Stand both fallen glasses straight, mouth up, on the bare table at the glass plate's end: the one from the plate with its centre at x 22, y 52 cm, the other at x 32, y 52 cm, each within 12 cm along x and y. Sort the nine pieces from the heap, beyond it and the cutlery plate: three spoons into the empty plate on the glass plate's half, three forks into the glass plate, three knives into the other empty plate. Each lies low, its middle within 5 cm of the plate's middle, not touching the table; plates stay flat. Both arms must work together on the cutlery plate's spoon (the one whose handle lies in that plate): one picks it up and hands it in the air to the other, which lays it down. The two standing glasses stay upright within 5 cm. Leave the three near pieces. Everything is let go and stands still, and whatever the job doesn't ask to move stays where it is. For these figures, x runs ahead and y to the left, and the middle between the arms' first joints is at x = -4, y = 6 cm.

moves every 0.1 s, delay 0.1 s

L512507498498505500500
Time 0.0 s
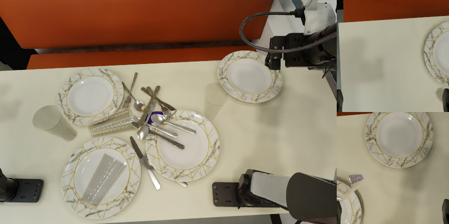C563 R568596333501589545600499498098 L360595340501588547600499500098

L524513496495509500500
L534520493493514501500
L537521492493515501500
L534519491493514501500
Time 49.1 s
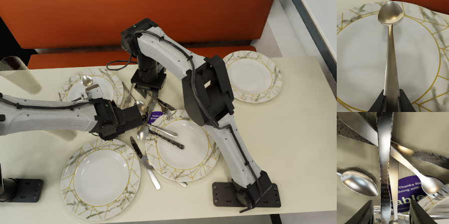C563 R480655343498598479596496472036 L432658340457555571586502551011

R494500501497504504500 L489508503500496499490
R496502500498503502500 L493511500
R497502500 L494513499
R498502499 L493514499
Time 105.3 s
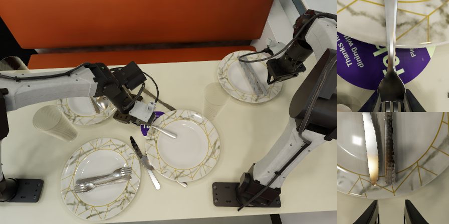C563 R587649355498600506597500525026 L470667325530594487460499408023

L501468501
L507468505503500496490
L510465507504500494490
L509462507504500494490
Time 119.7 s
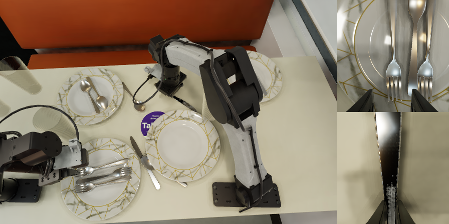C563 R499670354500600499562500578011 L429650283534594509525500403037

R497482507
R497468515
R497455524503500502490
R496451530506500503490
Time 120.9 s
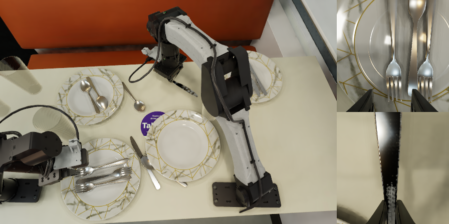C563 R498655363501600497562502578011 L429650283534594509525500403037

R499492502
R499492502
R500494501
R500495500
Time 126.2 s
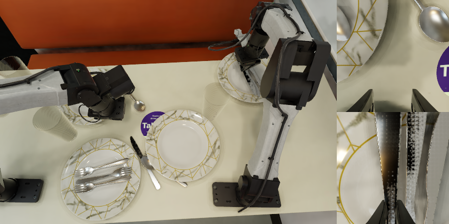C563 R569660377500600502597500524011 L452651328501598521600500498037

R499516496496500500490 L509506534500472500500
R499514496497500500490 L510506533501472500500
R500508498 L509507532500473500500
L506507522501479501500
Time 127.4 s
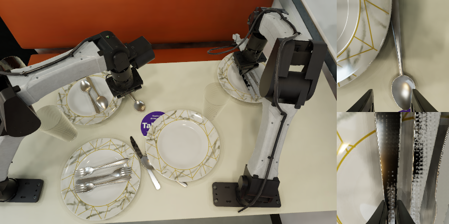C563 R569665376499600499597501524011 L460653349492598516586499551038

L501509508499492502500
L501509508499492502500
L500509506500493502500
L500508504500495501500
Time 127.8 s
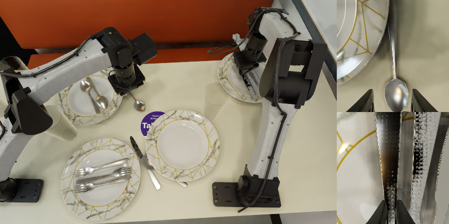C563 R569665376499600499597501524011 L461653351491599515583499555038

L498507501500497501500
L498506500500498502500
L496507499499498503500
L497507500500498502500
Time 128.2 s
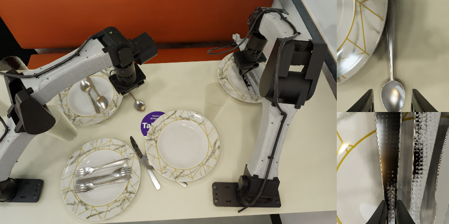C563 R569665376499600499597501524011 L461653352491599515582499557038

L498506501
L497505500
L497505500
L497505500
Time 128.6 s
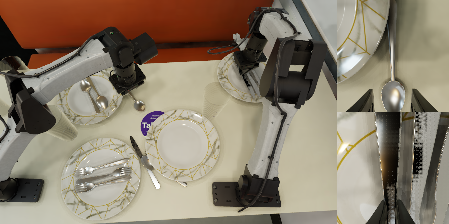C563 R569665376499600499597501524011 L461654351491599514581499558038

L498504500
L499502500
hold
hold
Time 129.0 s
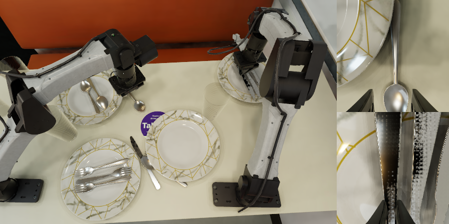C563 R569665376499600499597501524011 L460655351489598514581501558038

hold
R500499500500500500515 L501509502
R501499500500500500515 L501519503
R500486500500500500512 L499526502
R500473500 L498525501
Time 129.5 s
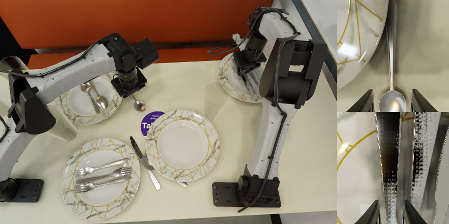C563 R569664376499600499597501524024 L461660352489598515581500559038

R508461503504500501514 L498519501
R515457505508500502514 L499515501
R518458502509500502507 L500511501
R526455502513500503522 L499506501
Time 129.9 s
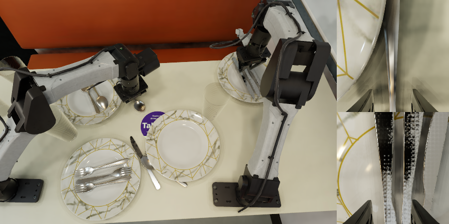C563 R571658376499600499597501524038 L461668352489598514581501559038

R530450504518499504521 L499502500
R524454503517499504510
R524459499516498505522 L498501500
R524466497515497506522
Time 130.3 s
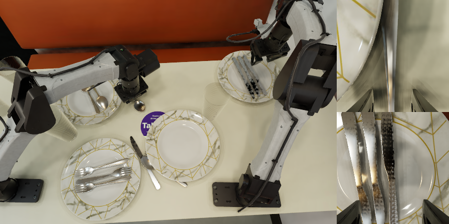C563 R582648377498599512598499522065 L461669353489598515581500559038

R518472496512497505510 L498501500
R520469496513497505517
R521466498515497505517
R512470498513497505508 L498501500
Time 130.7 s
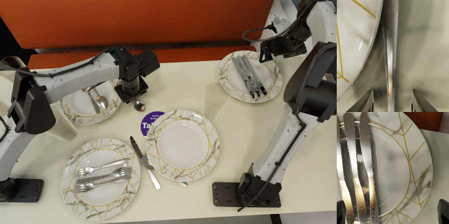C563 R592643378494597525597500522097 L461669353489598515581500559038

R504475496509497503500
R494481497506497503500 L498501500499501501463
R492483498505497502500 L498501500499501501463
R492483498504498502500 L498501500499501501488
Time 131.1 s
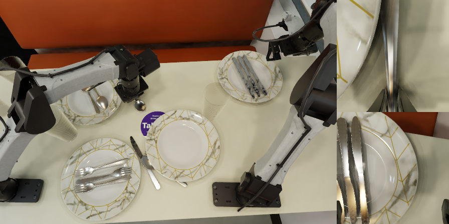C563 R596641377493596529597501522098 L461669353490598515581500559013

R493483498504498502500 L499501500499500500489
R495485499504499501500 L500501500499500500489
R496490498
R498497498
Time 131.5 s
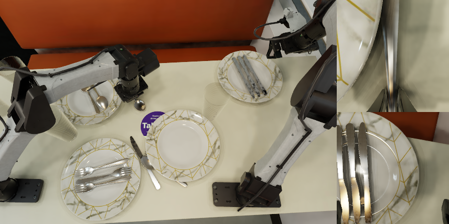C563 R595637377491594532597501524098 L461669353489598515581500559013

R499502499 L508498499
R500503500 L517496499
R500502500 L515486498
L509477497502500497490
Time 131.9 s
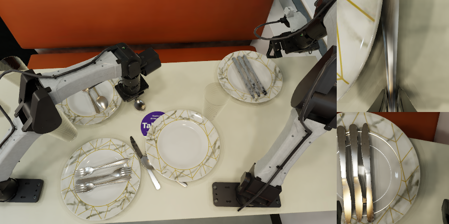C563 R594637376491594533597501524098 L461669353486598512581504559013

L505468493502500497490
R500502500 L505462493503500496490
L507457495505500494490
L509454496505500493490
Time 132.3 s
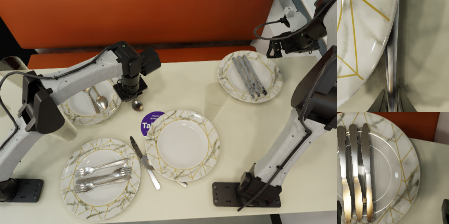C563 R594637376491594533597501524098 L459668351483598509580509559013

L509454497506500492490
L511455498506500492490
L510456498506500492490
L510457498506500492490
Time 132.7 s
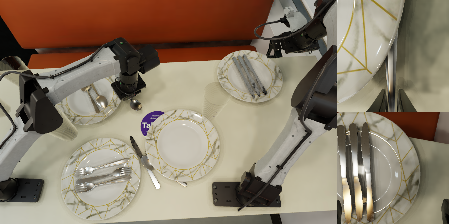C563 R594637376491594532597501524098 L458664350482598508580510559013

L510457498507500492490
L509455498507500492490
L508453498507500492490
L508456497506500492490
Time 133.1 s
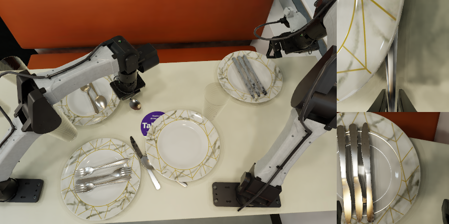C563 R594637376491594532597501524098 L458662350483598509580509559013

L509460498506500493490
L510464499506500493490
L511466499507500493490
L510469499506500493490
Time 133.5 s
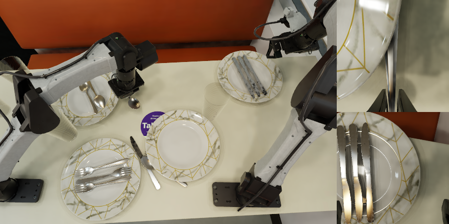C563 R594637376491594532597501524098 L457659350483598509581509559013

L510469499506500493490
L508471500506500494490
L506477501505499495490
L503488502503499497490
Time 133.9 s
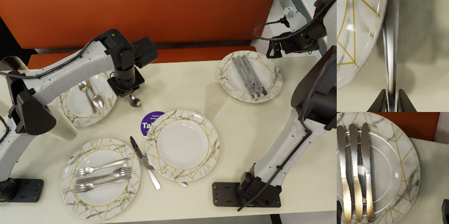C563 R594637376491594533597501524098 L459653349487598512581503558013

L501497502
L500502502
L500504501
L499504501
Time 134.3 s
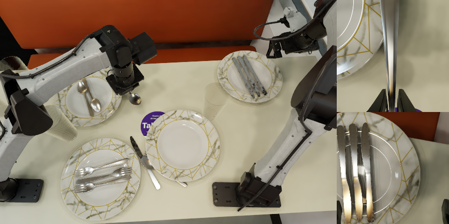C563 R594637376491594532597501524098 L460650349489598514581500559013

L499504500
L498504500
L498504500
L499504500
L499504500
L499504500
L499504500
L499504500
L499504499
L499504499
L499504499
L499504499
L499504499
L486504500499504501490
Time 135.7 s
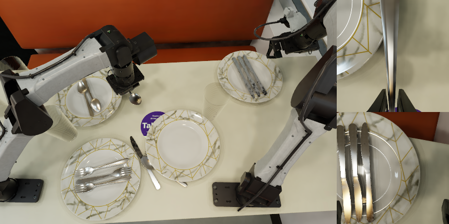C563 R594637376491594532597501524098 L460650349489598514581500559013

L472503500499507501490
L460495498499510501490
L456480502501511498490
L459476503502511496490
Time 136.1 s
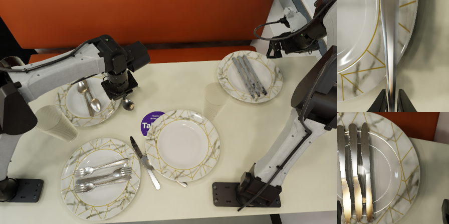C563 R594637376491594532597501524098 L451657348486598512584505555013

L459482500501512497490
L459490498500512498490
L460493497500512498490
L460494498500511498490
